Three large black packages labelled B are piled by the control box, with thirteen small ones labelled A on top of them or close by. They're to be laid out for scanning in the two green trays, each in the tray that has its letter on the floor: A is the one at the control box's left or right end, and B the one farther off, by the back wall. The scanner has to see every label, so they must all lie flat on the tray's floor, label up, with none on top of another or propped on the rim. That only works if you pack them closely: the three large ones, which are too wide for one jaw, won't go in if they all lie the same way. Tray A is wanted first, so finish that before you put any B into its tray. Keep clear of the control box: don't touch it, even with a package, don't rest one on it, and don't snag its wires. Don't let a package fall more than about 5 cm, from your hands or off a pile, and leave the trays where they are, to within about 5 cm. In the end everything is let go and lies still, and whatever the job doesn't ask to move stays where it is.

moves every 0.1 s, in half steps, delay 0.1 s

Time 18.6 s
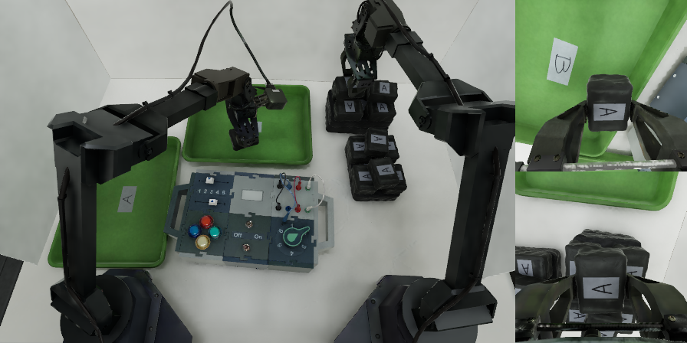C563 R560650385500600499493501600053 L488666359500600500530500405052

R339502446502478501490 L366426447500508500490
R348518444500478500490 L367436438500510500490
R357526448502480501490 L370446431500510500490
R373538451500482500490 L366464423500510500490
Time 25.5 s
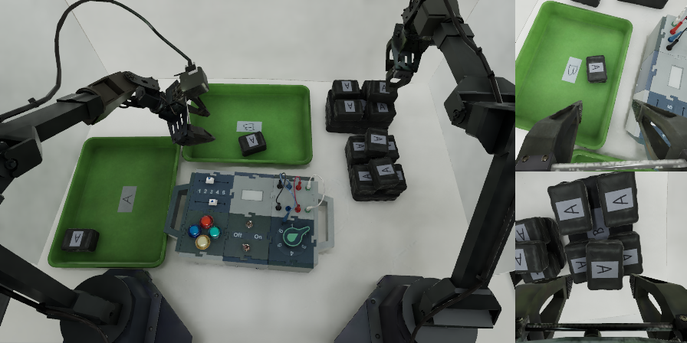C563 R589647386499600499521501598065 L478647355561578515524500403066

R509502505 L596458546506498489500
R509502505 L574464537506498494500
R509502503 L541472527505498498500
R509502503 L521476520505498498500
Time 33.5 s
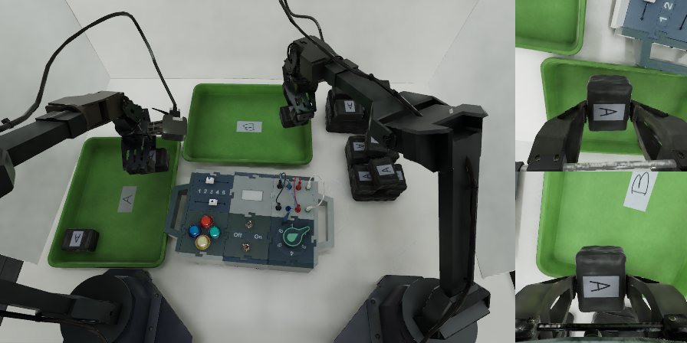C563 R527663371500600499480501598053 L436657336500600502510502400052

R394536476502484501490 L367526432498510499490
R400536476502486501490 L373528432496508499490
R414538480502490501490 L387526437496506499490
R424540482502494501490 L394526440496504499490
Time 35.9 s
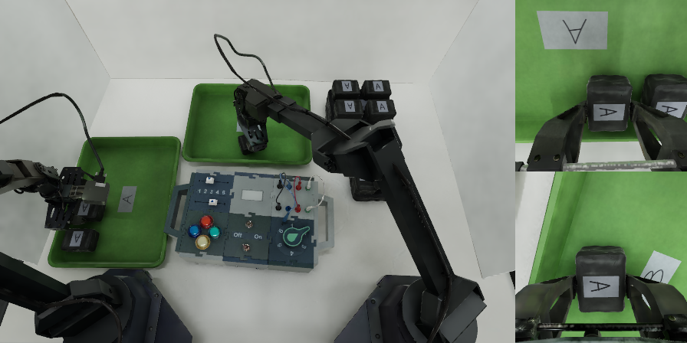C563 R500683365499600500469500595053 L391682315500600502499502400052

hold
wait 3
R502502501498500499514 L500500500500500500514
R498500499500500500505 L500500500500500500506
hold
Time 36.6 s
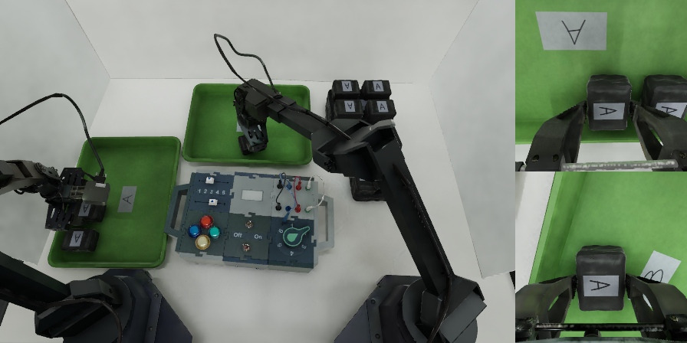C563 R500683365499600500469500595058 L391683315500600501499501400057

hold
hold
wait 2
R502480501 L500480500
R502458501 L502460501
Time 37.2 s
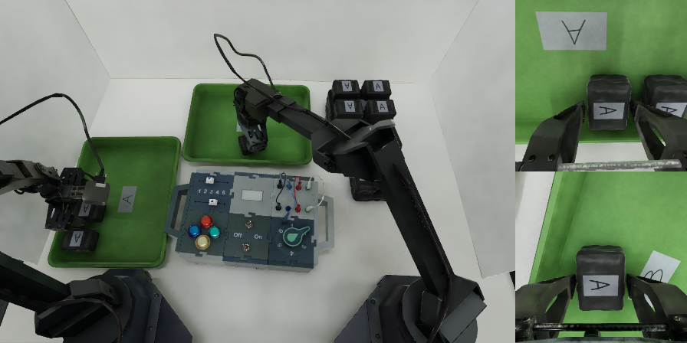C563 R501683365500600499469500595057 L392682314500600501499501400058

R525432507 L519436513
R548410515502504501500 L537424521503500499500
R594412527502512501509 L578428542503500491509
R638426536500520500509 L608438559505496485509
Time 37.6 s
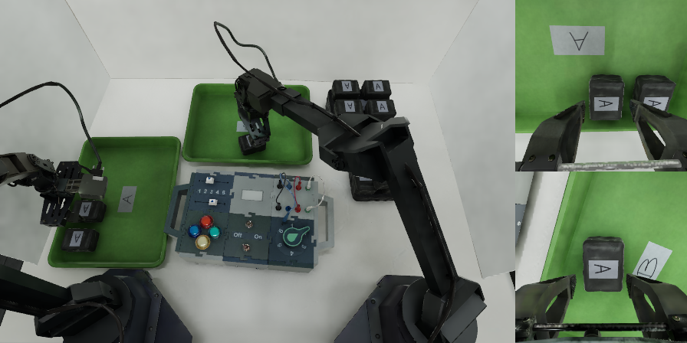C563 R505672365500600499470501595061 L398672316503600500500500400061

R663440542500528500505 L629450573507494479505
R668446542502530501500 L637456576509494475500
R663450536502530501500 L639460576508492471500
R660452533500530500500 L638460578509490467500
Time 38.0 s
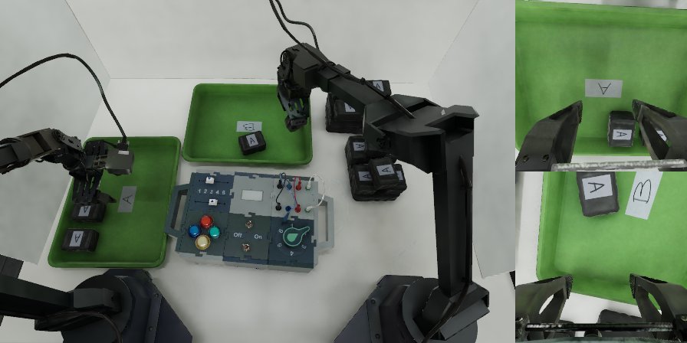C563 R533663372500600500488500599065 L421666327518598503505502400066

R656452532500526500500 L640460579508488465500
R654454531500524500500 L641464575507488462500
R636462524500518500500 L644464574505488461500
R614468521500512500500 L644464574505488461500
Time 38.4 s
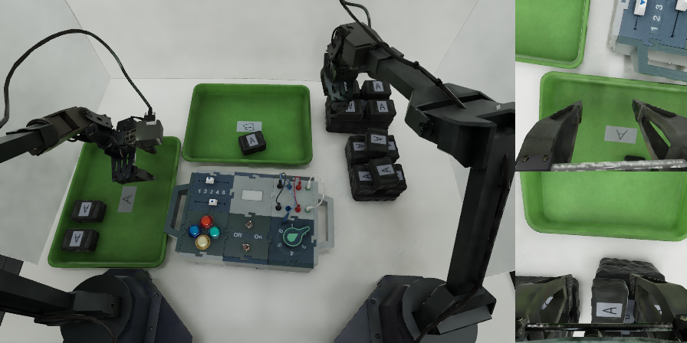C563 R559656377500600499502501600065 L445660339538592509513504401066

R572486517502506501500 L645462576504490463500
R542504513 L647462575504490465500
R521506507 L647460575503492467500
R513504505 L648460573502494469500
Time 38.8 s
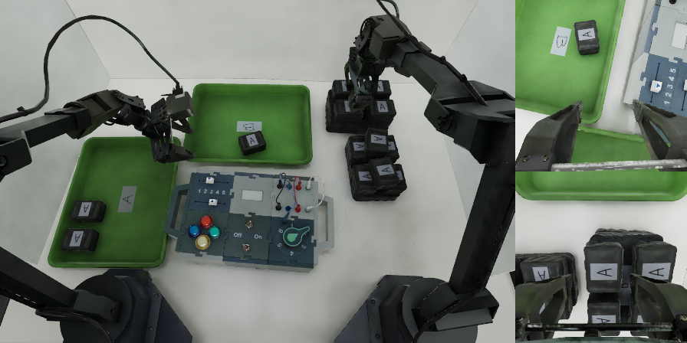C563 R567655378500600499505501600065 L466656349554583512519502402066

R512504502 L637462569502494475500
R510504501 L626462563505496480500
R510504501 L597466549504498489500
R508504501 L573472540505500493500
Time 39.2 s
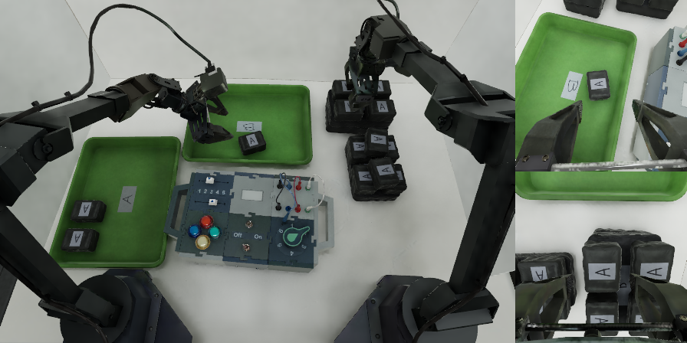C563 R567655379500600500505500600065 L490651360564575514522499402066

R508502501 L541478527
R504502499 L522480516
L514482509
L512484508
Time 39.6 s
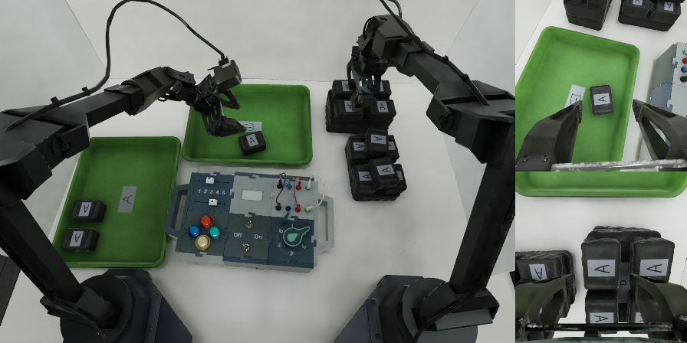C563 R568655379500600500505500600065 L494651362565575514522499402066

L511484510
L510484508
L509488505
L508490503
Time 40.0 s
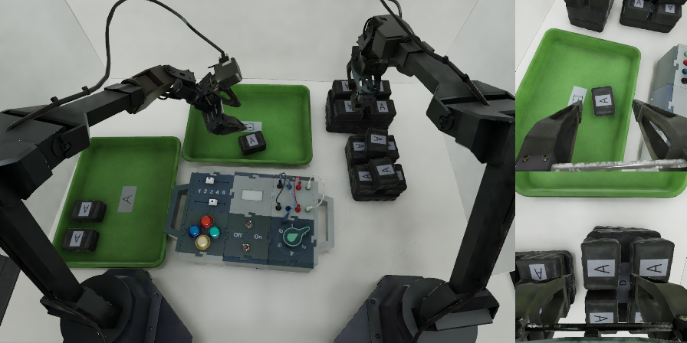C563 R568655379500600500505500600065 L494650363565574515522500402066

L503492503
L502494501
L502496501
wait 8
R500506500 L500510500496498511500
R500512500 L503522499492496523500
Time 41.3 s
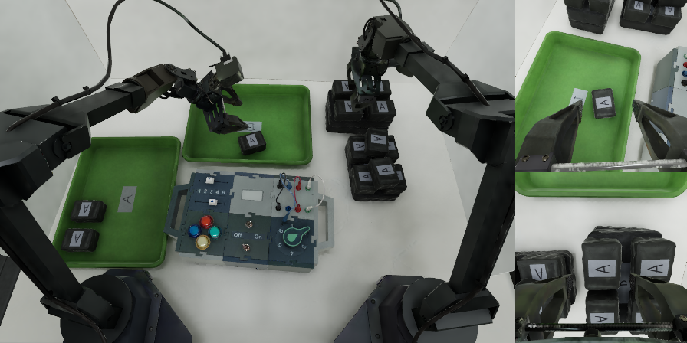C563 R568656379500600500505500600065 L495649363565575515522500403066

R501516498 L508542501490496541500
R499520497 L513562500485496554500
R499524497 L513576500485498560500
R499526497 L510578501484500562500
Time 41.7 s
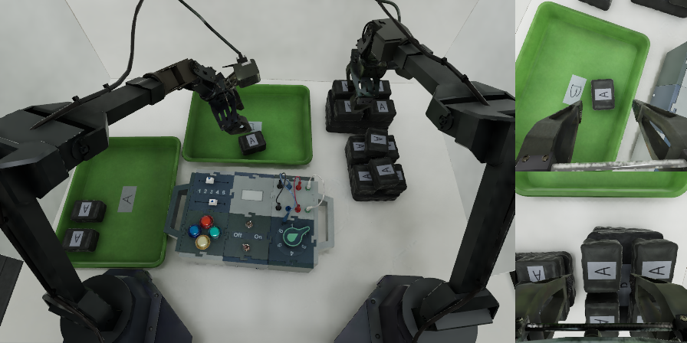C563 R568658379499600500505500600065 L498656364541591510529498404066

R499524497 L506574502485498560500
R499526497 L501570504486498557500
R501526498 L497566503490498547500
R501528498 L497564503493500538500
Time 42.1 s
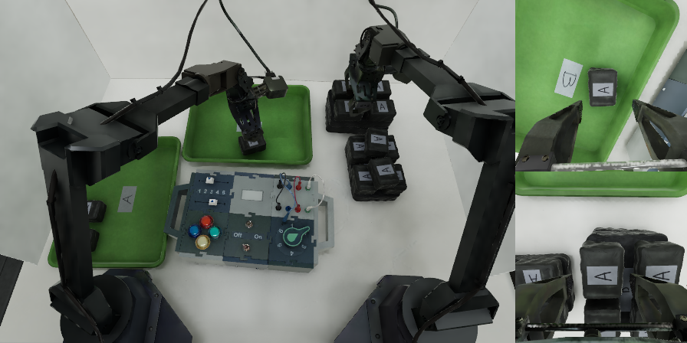C563 R568661379499600500505500600065 L499667364510599503533499406066

R501526498 L492566504496500522500
R500522500 L494566504499500510500
R500520500 L494560504
R500518500 L494554504
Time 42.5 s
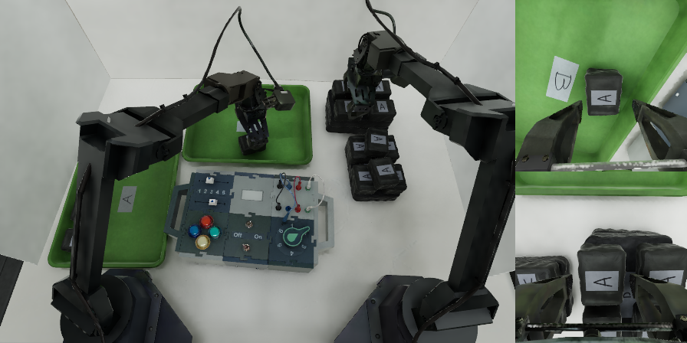C563 R568665379499600500505500600065 L500677363502600501533500406066

R502516501 L494542504
R502516501 L494536504
R500510500 L494524504
R500508500 L494516506
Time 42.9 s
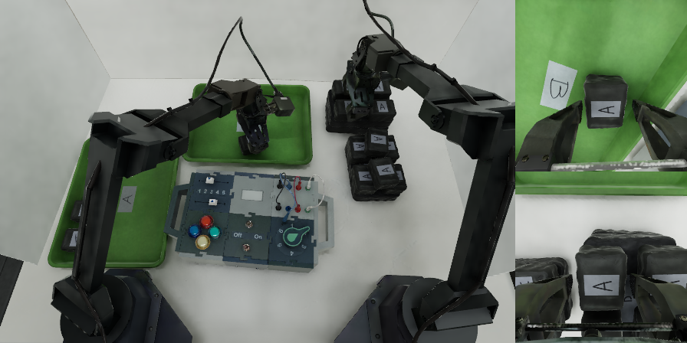C563 R568666379499600500505500600065 L500682364502600501533500406066

R500506500 L494512504
R501506498 L492510504
R500504500 L492510504
L492510504
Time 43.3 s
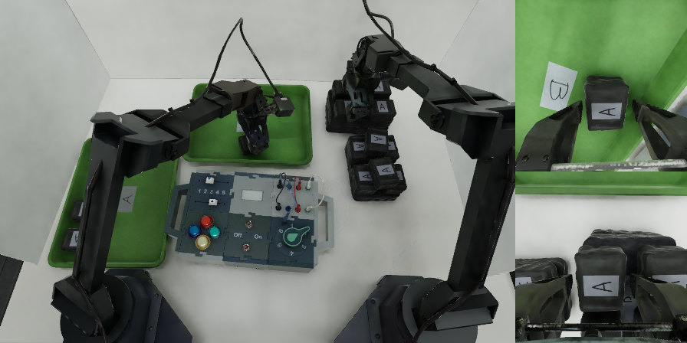C563 R568667379499600500505500600065 L500682364501600501533501406066

R500504500 L494508504
L497504503
L496502501
hold
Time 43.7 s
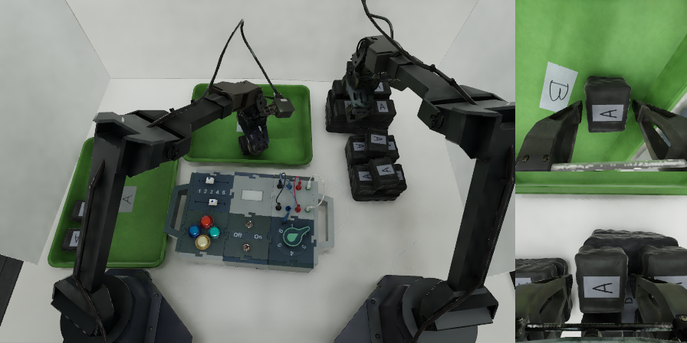C563 R568667379500600500505500600065 L500683364501600501533501406066

hold
hold
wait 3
R500498500500500500469 L501500498499502502469
R500498500500500500469 L500500500499500502469
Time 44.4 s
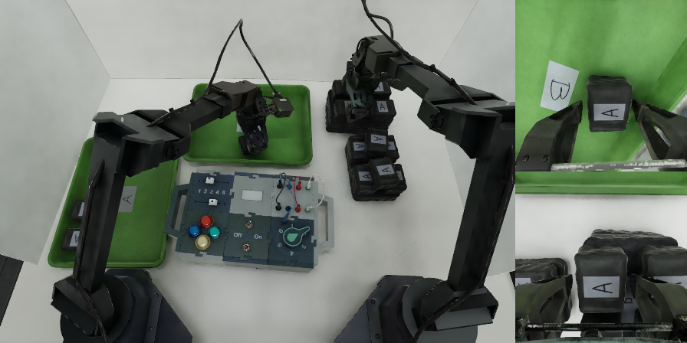C563 R568667379500600500505500600059 L499683364501600501533501406060

R500500500500500500482 L501500498500500500482
R500500500500500500483 L502500501500500500484
R500500500500500500483 L502500501500502500484
L503500499500502500484
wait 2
R500482500 L503484499
R500464500 L503466499
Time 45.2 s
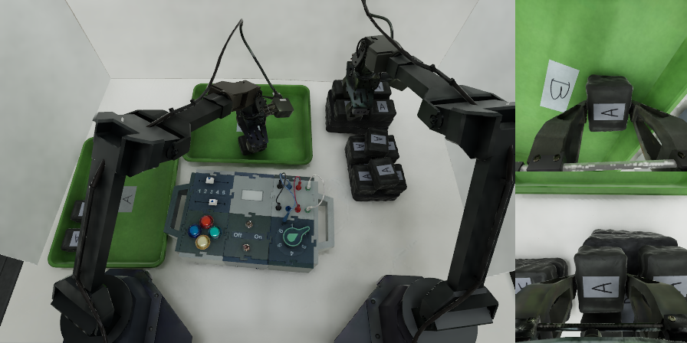C563 R568667379500600500505500600053 L499683364500600501533501406052

R480450497 L490440499
R460438494502498501490 L483412500
R415450487504490501490 L452414492
R372470478506482502490 L421432483503504497490
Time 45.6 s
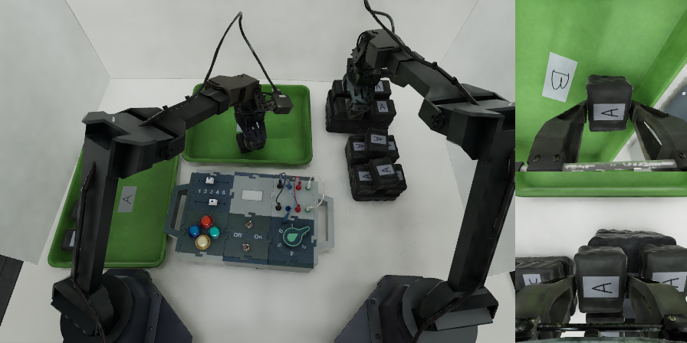C563 R565662378500600497505503600053 L496674362499600499532500405052

R341492470506474502490 L383452476503506497490
R334506465504470501490 L362458471503508497490
R344516462502470501490 L350464462503510497490
R356530462498472499490 L349468460503512499490
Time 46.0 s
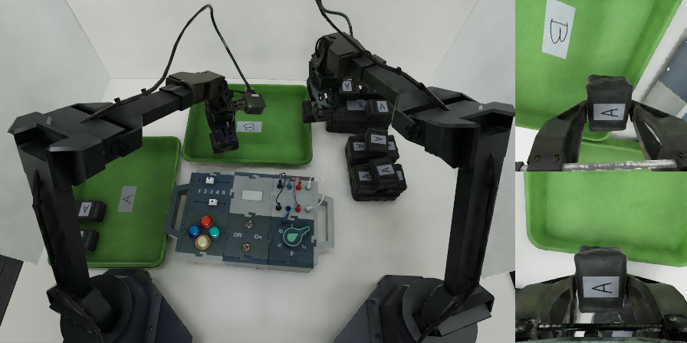C563 R541662374499600500490500600053 L477669358500600500526500404052

R369530469500476500490 L350476456503514499490
R378530472500478500490 L351480454503516499490
R388530474500482500490 L349486453503516499490
R397528474500484500490 L349492453501514498490
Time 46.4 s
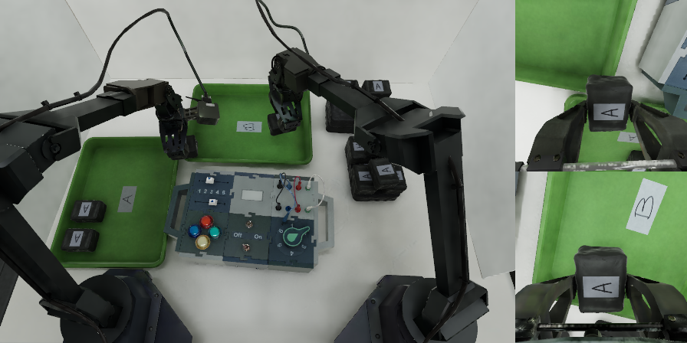C563 R519668369499600500476500597053 L451666351500600500516500401052

R409532476500488500490 L353496453501512498490
R421536479500492500490 L358498452500512500490
R439542481 L368498454500510500490
R455546484 L374500456500510500490
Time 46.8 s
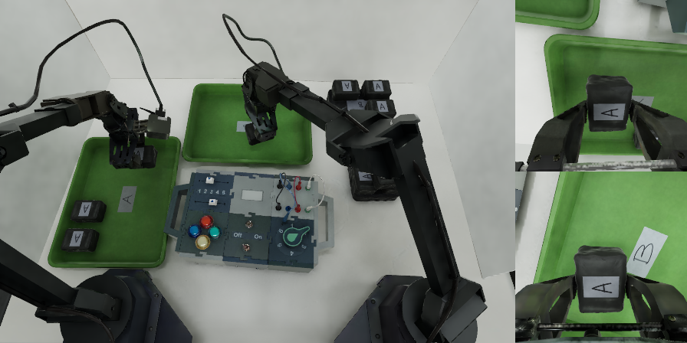C563 R505674367499600499470500595053 L425665344500600501506501400052

R472542490 L383502459500508500490
R483538494 L391502462500506500490
R489528496 L404512464
R489522496 L414520468501502498490
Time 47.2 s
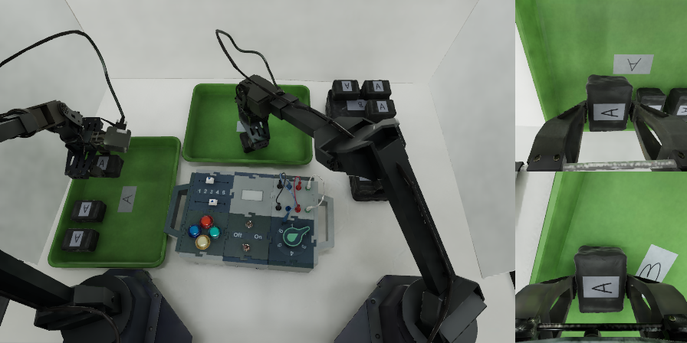C563 R502682365500600499470501595053 L404665338500600501499501400052

R489510496 L435540473
R489502496 L454560475
R491498495 L479566482
R491500495 L495566485
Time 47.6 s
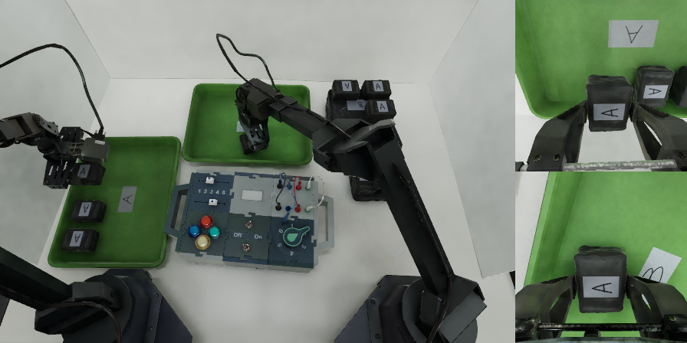C563 R502684366500600499470501595053 L392671335499600503499503400052

R492500493 L502558488
R492500493 L505554487
R492500493 L505542485
R493498495 L505536485
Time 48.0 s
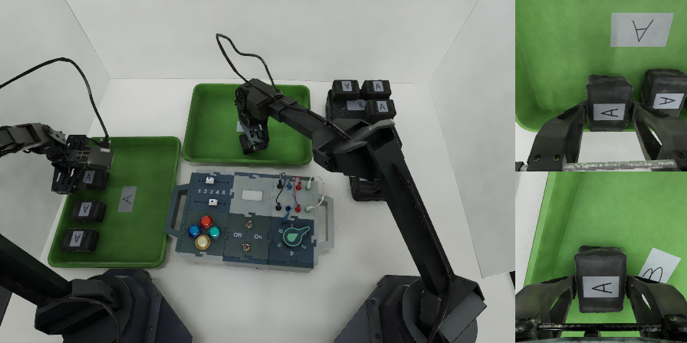C563 R501684366499600500470500595053 L391679335499600503499503400052

R497500497 L505524485
L505516485
L505512485
L505512485
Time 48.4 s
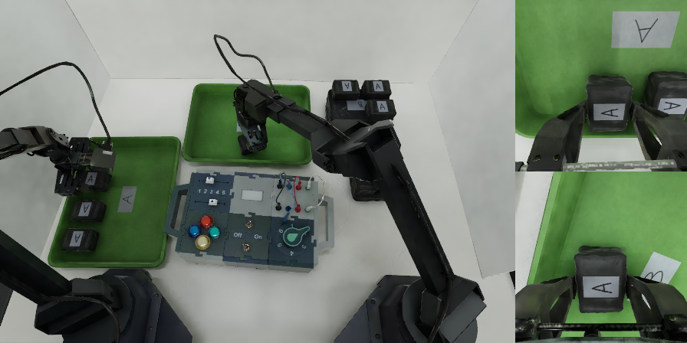C563 R500684365499600500469500595053 L391681335499600503499503400052

L505512487
L505512485
L504508489
L501504492
L499502496
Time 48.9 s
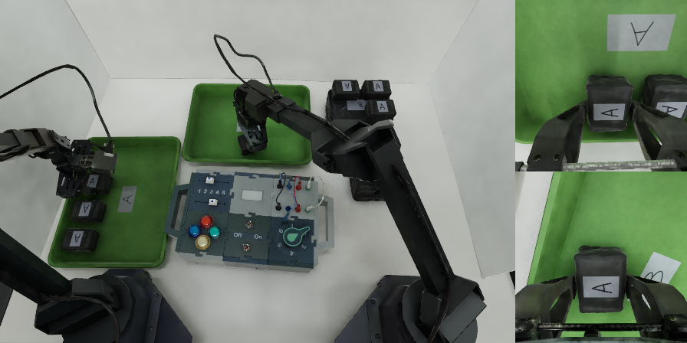C563 R500684365499600500469500595053 L392682334500600502499502400052

hold
hold
hold
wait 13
R500498500500500500514 L500500500500500500514
